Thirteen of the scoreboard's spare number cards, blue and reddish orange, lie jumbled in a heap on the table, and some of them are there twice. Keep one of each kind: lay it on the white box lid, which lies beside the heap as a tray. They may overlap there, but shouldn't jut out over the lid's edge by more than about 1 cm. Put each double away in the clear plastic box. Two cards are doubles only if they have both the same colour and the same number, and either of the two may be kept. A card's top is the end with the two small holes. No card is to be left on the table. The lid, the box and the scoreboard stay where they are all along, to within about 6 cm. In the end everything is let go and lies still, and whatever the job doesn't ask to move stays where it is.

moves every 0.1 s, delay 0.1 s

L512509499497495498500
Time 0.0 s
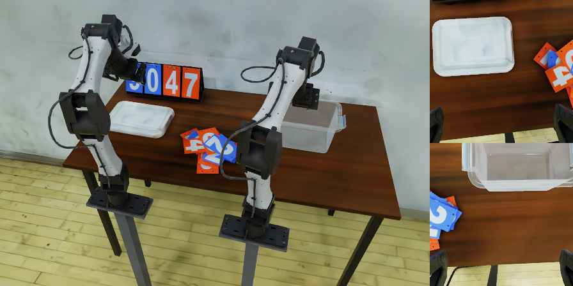C542 R558660471511588546597500477099 L427661507514588545596499473098

L524517497494491497500
L531522496493487496500
L531523497493482495500
L530524498492479495500
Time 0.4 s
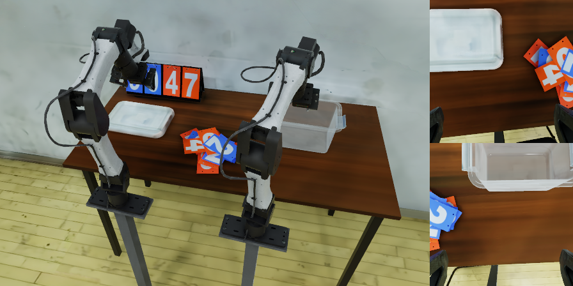C542 R558660471511588546597500477099 L438668506514591539597494478098

L529524498492479496500
L529524499492478496500
L530525499492478497500
L529524499493478497500
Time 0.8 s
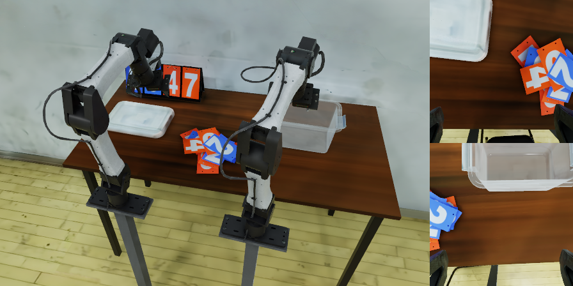C542 R558660471511588546597500477099 L449676504512594532599489495098

L530524498493478497500
L530525498493477497500
L530524498494478497500
L530525498493478498500
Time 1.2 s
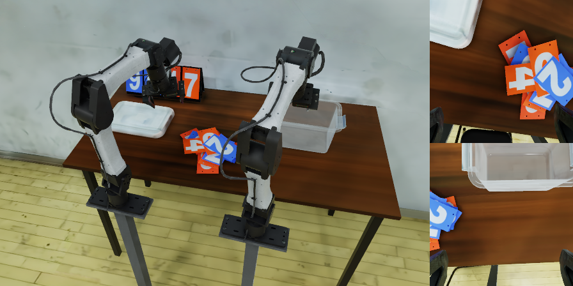C542 R558660471511588546597500477099 L460684503510596525598486514098

L531525498493478499500
L532524499494479499500
L533522500495479498500
L535519501496478498500
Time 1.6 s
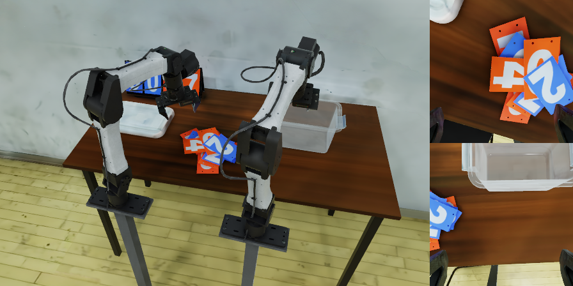C542 R558660471511588546597500477099 L471694501505599516594490533098

L536516502497479498500
L538516502497479497500
L538516502497479497500
L538517501496479497500
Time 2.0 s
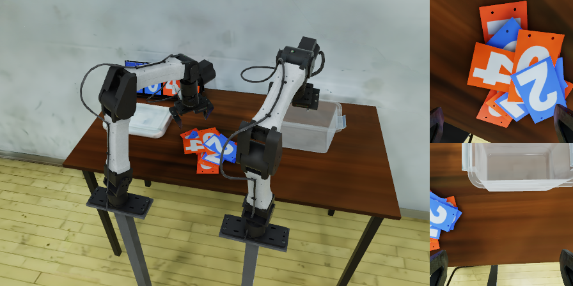C542 R558660471511588546597500477099 L481702500501599510586494550098

L539518500496480498500
L540518499495480498500
L538517498496481498500
L528511499497485498500
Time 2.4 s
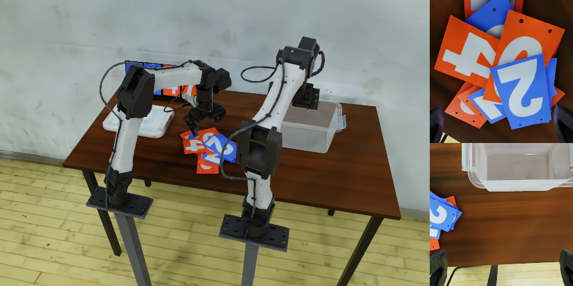C542 R558660471511588546597500477099 L493710499500600505576497565098

L523508499497487498500
L522506500498489498500
L521507498498490499500
L519507496497492500500
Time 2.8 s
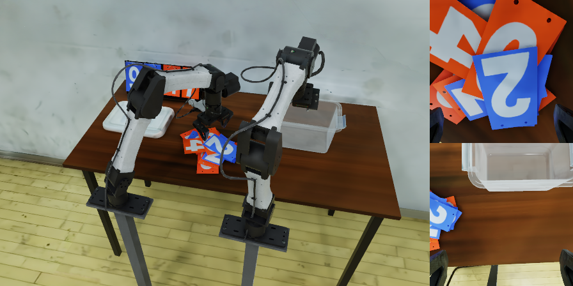C542 R558660471511588546597500477099 L499714499500600502568498573098

L516505497498493500500
L514503499499494499500
L513503499499494499500
L513503499499495499500
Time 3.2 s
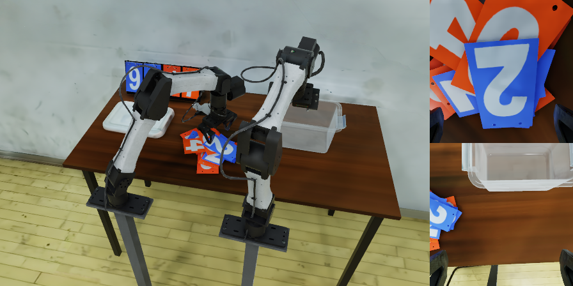C542 R558660471511588546597500477099 L502716499499600500564500577098

L513504498498496499500
L511503498498496500500
L509501498499497500500
L507500499
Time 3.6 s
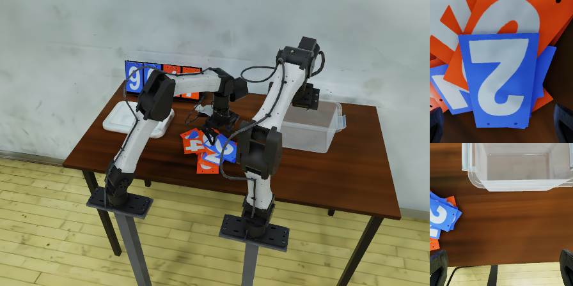C542 R558660471511588546597500477099 L504718499499600499561502580098

L506499499
L506499499
L506499499
L504499499
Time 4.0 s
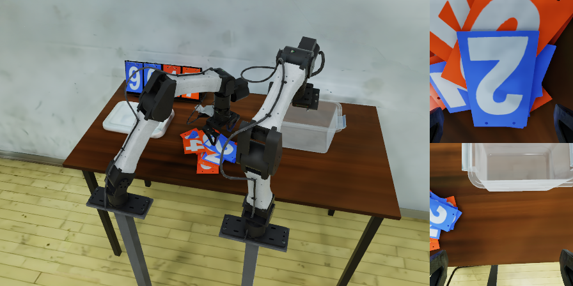C542 R558660471511588546597500477099 L505717498499600499560501580098

L502500499
hold
hold
L503509497502501500500
L505517495503501500500
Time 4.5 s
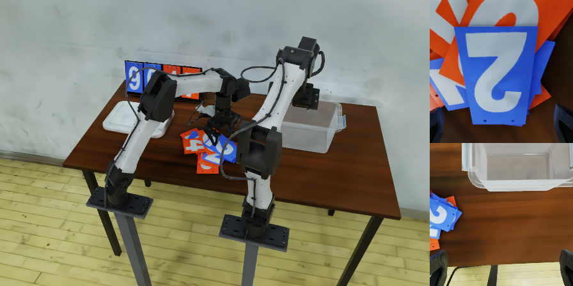C542 R558660471511588546597500477099 L506718498500600499560501580098

L503523493503501502500
L498522493503500504500
L496517497503499503500
L494516499503499503500
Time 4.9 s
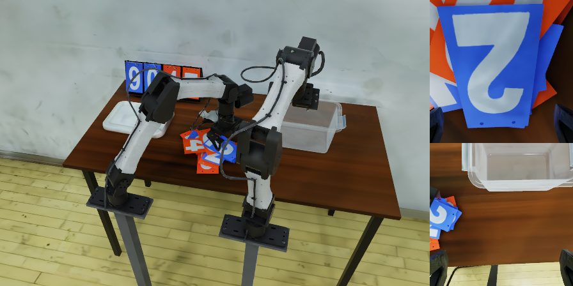C542 R558660471511588546597500477099 L509723496501600502561498579098

L493515500502499503500
L493514501502499503500
L493514501502500503500
L493515500501500503500
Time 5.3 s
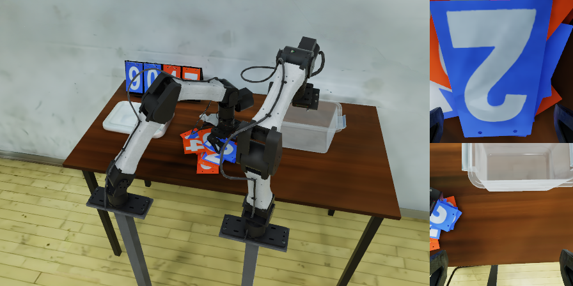C542 R558660471511588546597500477099 L510726496501600503560497580098

L493516500501500504500
L493513500501500503500
L493511500501500503500
L493508500501500503500
